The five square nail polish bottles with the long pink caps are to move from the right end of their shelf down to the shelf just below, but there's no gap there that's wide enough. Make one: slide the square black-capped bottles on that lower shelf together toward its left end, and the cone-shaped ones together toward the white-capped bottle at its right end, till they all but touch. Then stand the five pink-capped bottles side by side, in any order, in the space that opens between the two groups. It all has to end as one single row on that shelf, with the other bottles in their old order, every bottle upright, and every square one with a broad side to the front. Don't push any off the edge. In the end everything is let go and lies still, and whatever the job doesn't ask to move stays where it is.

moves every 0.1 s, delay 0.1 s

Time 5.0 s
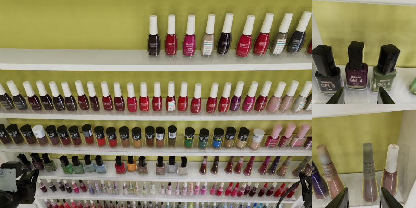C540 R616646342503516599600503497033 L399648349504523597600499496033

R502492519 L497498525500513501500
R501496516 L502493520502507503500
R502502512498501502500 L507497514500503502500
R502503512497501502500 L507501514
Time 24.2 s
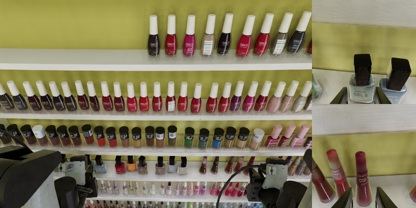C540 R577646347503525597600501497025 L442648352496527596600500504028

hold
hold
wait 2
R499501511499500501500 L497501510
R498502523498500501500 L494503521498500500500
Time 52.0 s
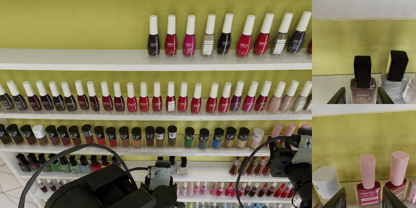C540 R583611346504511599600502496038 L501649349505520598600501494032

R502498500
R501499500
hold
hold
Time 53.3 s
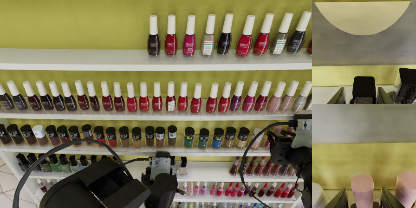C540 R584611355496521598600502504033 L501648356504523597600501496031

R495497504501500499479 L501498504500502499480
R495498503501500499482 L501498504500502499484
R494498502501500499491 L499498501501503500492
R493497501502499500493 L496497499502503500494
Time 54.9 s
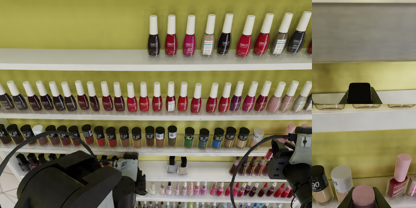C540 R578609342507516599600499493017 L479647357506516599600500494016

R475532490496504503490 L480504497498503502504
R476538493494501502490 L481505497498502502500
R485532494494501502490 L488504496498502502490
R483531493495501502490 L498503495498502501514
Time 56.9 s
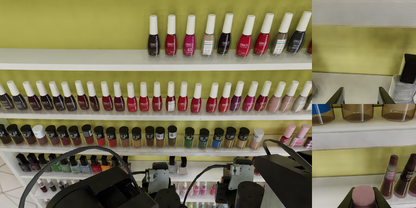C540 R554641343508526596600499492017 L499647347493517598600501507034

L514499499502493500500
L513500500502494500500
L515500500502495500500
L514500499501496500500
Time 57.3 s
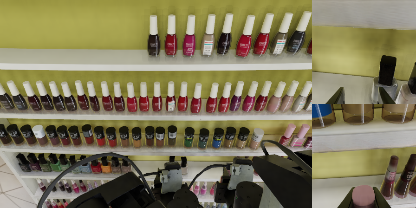C540 R553641343509526596600500490017 L506647348488515598599501512034

L510501501500497500500
L507501502
L506502503
L506504503
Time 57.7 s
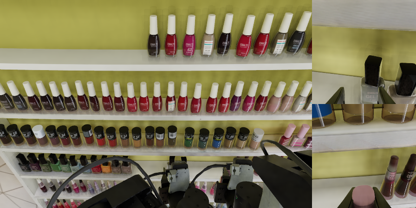C540 R553641343509526596600500490017 L510647348485515598599501515034

L507504503499500500500
L507504503
L506502501
L504501500
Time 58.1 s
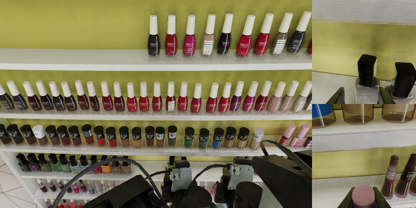C540 R553641343509526596600500490017 L512648350485515598599501515034

L502501498
L502501498
L502501499
L502501498
L501501499
hold
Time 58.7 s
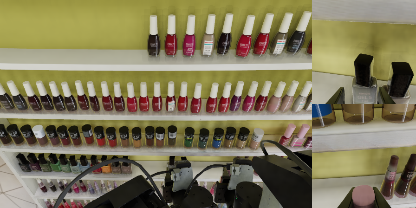C540 R553641343509526596600500490017 L512648350485515598599501515034

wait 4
R501499512502500500490 L498500510498500499500
R502498524505500499490 L496500521497501499500
R502500534505499499490 L496497524498501497500
R503502537504499499490 L495496524498501496500
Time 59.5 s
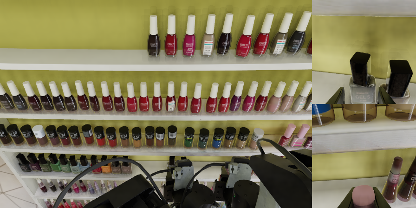C540 R553642346509524597600500491017 L513649352485518597599503515034

R504505530503499499490 L496498520498501497500
R507508523503500499490 L499496518499502497500
R508512514 L500495514500502497494
R508512510 L499497510500502498494
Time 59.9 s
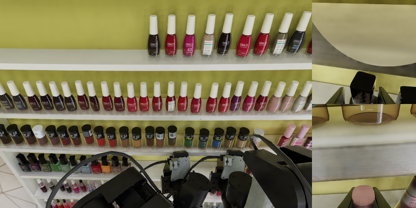C540 R552645354508522597600501492017 L511648357484519597599501516033

R505512508500501500490 L499498507500501498477
R502516505 L499498506500501499480
R503510501496502500514 L497497504501502500491
R504505498495502499514 L494497502502503502491
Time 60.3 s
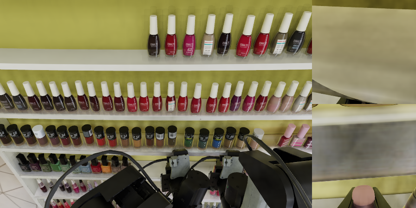C540 R553647356508518598600501492019 L511648358484519597599500516019

R503492488496502500510 L487496501504505502491
R501471481502502501500 L478499499504506505490
R499459481505502501500 L476500498504507506490
R501459482505500501500 L472502497503508507490
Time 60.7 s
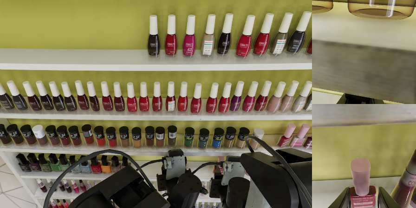C540 R552648350508525597600500492030 L508645358487512598599496514019

R505468479501498501500 L471505495502509507490
R511474482500494500500 L468506495501509507490
R513474489501489499500 L469505495501509506490
R519475494501488499500 L469505495500509505490
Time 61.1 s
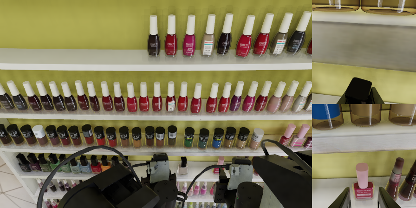C540 R553640343504525597600501495030 L497645356491507599600498509019

R518474494501487499500 L470505495499509505490
R521477498502492500500 L474492499500507502490
R527481502503496500500 L478477504502505498490
R530479503503497500500 L483475505502504497490
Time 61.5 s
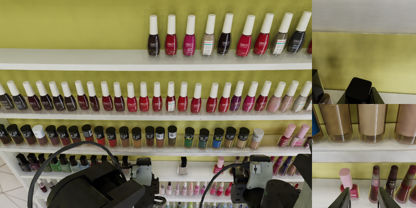C540 R561635341498526597600502502030 L486647355495508600600501505019

R531471503505496500500 L483476505502503497490
R530460505509494499500 L497482504503503497516
R529458506509493499500 L507488503503502498516
R527460507508492499500 L506482489501500497511
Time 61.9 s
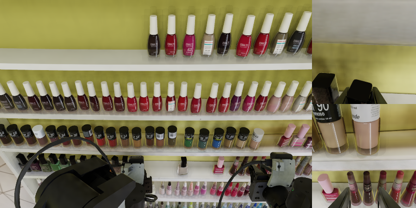C540 R572631340497524597600504503030 L482647355497510599600500503028

R525458507509492498500 L502477476499499496500
R519463506509493498500 L501475472499498496500
R520463505508493498500 L507473477501499496500
R525462505508493498500 L511478480501500497500
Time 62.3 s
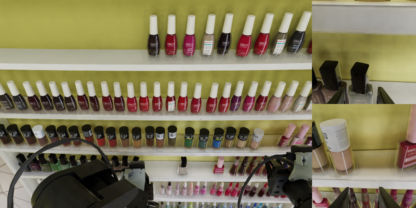C540 R580623341492520598600505507030 L483645349497513599600500503033

R530456506510494498500 L519494486499502500500
R530454505510494498500 L526504495499503501500
R520464503507494498500 L521502501
R516474514506495498500 L523501503
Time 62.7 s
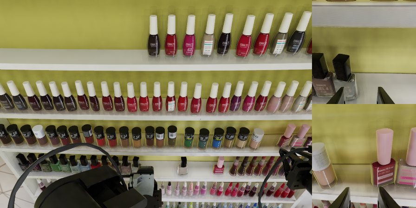C540 R589616342488515598599505511030 L490645344499515599600501501033

R515482525505496497500 L526502502
R514487521504498498500 L533499503500501500500
R510497510 L535497503
R506498503 L534498503
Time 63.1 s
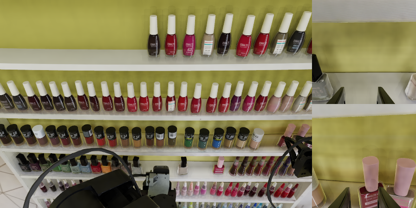C540 R592611347485510598599503515030 L501647345501516599600502499033

R506496503 L532499503
R507496503 L520498502
R507496503 L517498502501500498500
R506497502 L515499503
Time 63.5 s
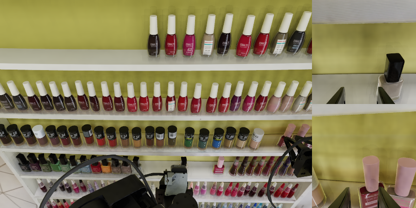C540 R592611347484510598599503515030 L511647346502515599600502498033

R505499501 L518500502
R503500500 L515499501
L512499502500500499500
L508501504
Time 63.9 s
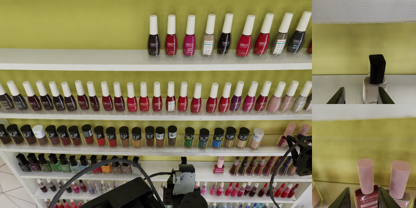C540 R594611348485510598599503515030 L517647346502515599600501497033

L507502505499500499500
L507502504
L507501504
L508501504499500499500
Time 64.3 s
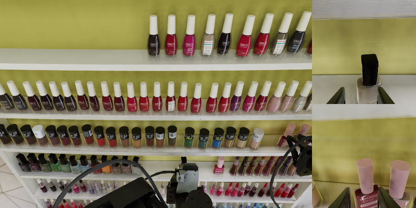C540 R594611348485510598599503515030 L519648348502517599600501498033

L507501503
L504499502
L502499501
hold
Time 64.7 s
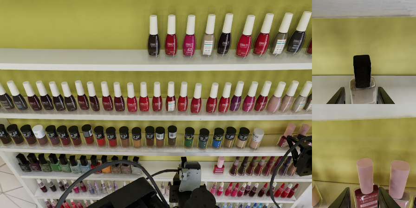C540 R594611348485510598599503515030 L521649349502518598600501498033

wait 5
R493502511496497499500 L497498508499498500500
R487504522492494498500 L494497515498495499500
R489496525494496496500 L497496519498497498500
R490489525498498494500 L499495520499500497500
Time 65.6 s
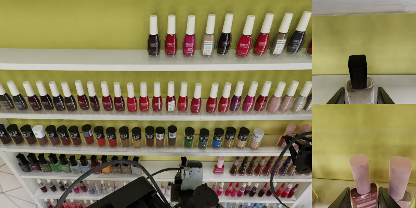C540 R594613351482518597598506517030 L522649350501520598600502499033

R494489516501500495500 L497496520499501497500
R496490510503501496500 L497498518498501498500
R496494505502500498480 L499499513498502499492
R495495505501500499480 L500499509499502499492
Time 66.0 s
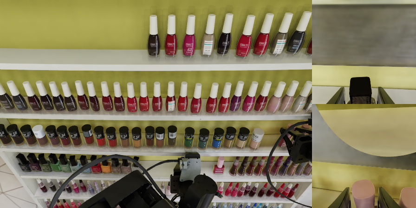C540 R593611356481519596598503519025 L521647355499521598600500501032

R493494504502499499490 L500499506500502499479
R492495501502498500493 L499499505500501499483
R495485490504499499493 L496499504501502500493
R498476479505500498493 L495499502502502501494
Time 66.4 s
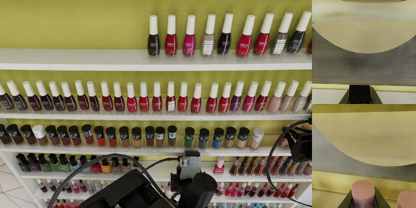C540 R593610356482519596598502518017 L522647356500521598600500501016

R499471472505500498490 L493500501502503502494
R501471470506504497490 L482500499504504504494
R501480471506508498504 L470500498507506505490
R498491470504510499500 L462503498506506506490
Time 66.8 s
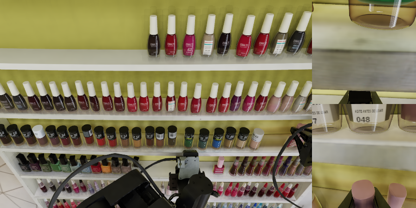C540 R594605349484515598599499516017 L520644356502514599600496499016

R501496470502512501490 L461508498503506508504
R492503479501513502490 L464509496502506507500
R482510487501514503504 L467507495502507506490
R483511493500511504500 L479506496500507505490
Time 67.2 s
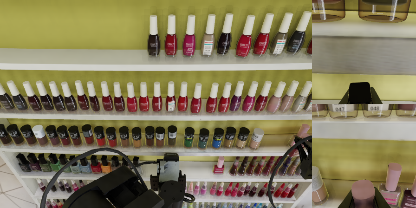C540 R592606342493514599600498507017 L507644356504506600600497497016

R481518492498511505500 L478507497499506505504
R484525490497512504490 L475504496501506504500
R485527491496510504490 L478503497501505503490
R479528493495506504504 L478506498498504504490
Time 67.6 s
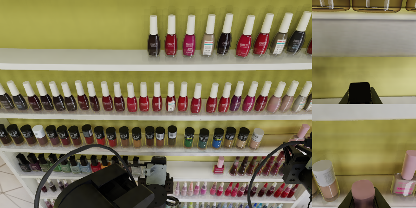C540 R585611341501514599600499499017 L498645355506505600600499494016

R473522496497503502500 L481508497497504504504
R474516496 L485504498498503503500
R474519494498504502490 L484489502500502500490
R473518494499507502490 L481476504501501499490
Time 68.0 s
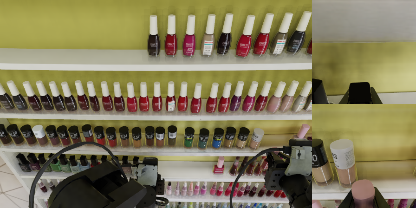C540 R577617341502517598600500498017 L493647355508506600600500492016

R468524493498508502504 L486477502502500498515
R469525492497510503500 L496477502503500497515
R473523492498512502500 L500484502503499498511
R474522491498513502490 L503490503
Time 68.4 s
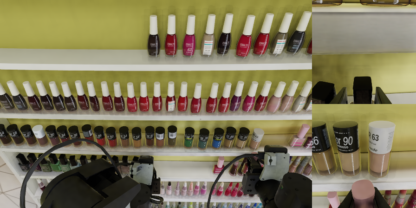C540 R565624341504518598600499496017 L491646355508507599600500492029

R477520491498513502490 L501484490500499498500
R480518492499512502504 L500478476498499497500
R488510494501511502500 L499476472497499497500
R485509497502511502500 L496470472498500496500
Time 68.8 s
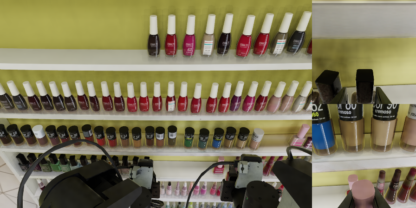C540 R555632340511522597599498489017 L491646351507511599600500493029

R479508498502511502490 L488472471498500496500
R473511498502511502490 L474481474496500497540
R473512496503512502504 L466486481494501498540
R486508496503511502500 L475487491497501497540
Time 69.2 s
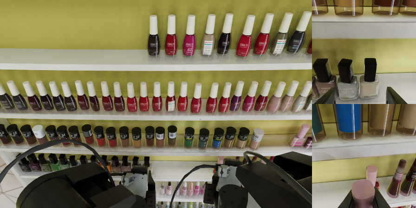C540 R545637340516522596599497484017 L486642341507517598600499493060

R492507503503509502500 L474487492497502497529
R494505512504507502490 L474490486496503497517
R494503510503505502490 L469490482495503498500
R495502502502503502504 L468489482495502497500
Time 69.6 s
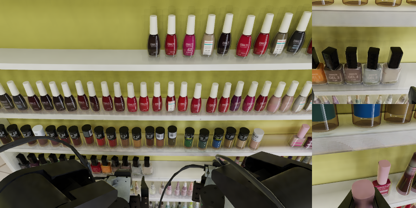C540 R541641343522520595597497478017 L475643337505524597600499495097

R498499497501502502500 L470489483495503497500
R498499497501502502490 L473489484496503497500
R497498497 L481490488497504497500
R497497497501501502504 L487494489497503498500
